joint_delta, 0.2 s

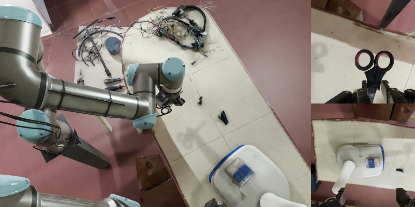R joints 44 -128 111 -95 -70 -42, 372 -333 434, 49 -2 -87, 0 100 -2, 87. L joints 59 -76 113 -127 -90 -46, 507 113 88, 0 0 -100, -24 97 0, 29. Camera 250 -163 1149, 18 27 -95, 83 -55 0

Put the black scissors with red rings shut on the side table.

R500500500500500500501 L619383616502500590471
